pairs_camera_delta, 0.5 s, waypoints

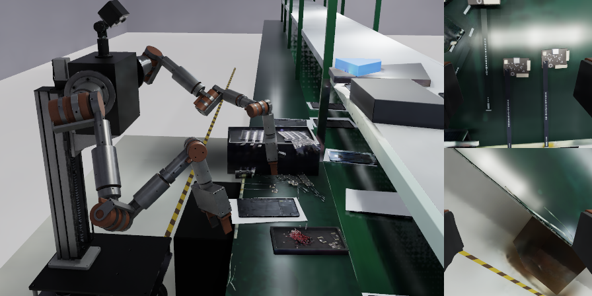R -4 252 1508, 30 91 29, 53 9 -84, 72. L 230 90 2042, 15 94 31, -13 33 -94, 72. Camera 872, 0 -94 -34

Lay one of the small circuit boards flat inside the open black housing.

R: position x=+1 y=-2 z=+2 rotation rx=+0.0 ry=+0.0 rz=-0.2 | L: position x=+1 y=+25 z=+9 rotation rx=+0.4 ry=+0.1 rz=+0.1 grip=-1
